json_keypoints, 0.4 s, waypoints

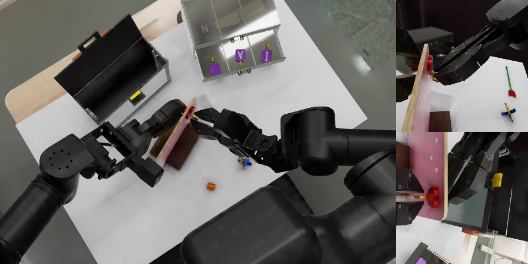R 337 -103 112, 66 34 -67, 45 -89 -1, 13. L 382 -71 135, 15 -86 -49, -22 45 -86, 30. Camera 145 22 1338, 14 -9 -99, -54 -84 0
{"right": {"points": [258.3, -143.9, 193.0, 329.6, -88.6, 112.1, 344.4, -117.8, 111.9]}, "left": {"points": [363.7, 32.1, 193.3, 376.4, -59.7, 113.2, 387.4, -82.2, 156.0]}}

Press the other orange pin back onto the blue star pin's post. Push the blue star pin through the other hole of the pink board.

{"right": {"points": [250.3, -148.7, 201.0, 321.2, -92.9, 120.0, 336.7, -123.4, 119.8]}, "left": {"points": [369.2, 43.2, 197.6, 382.8, -47.9, 116.7, 394.0, -70.7, 159.7]}}
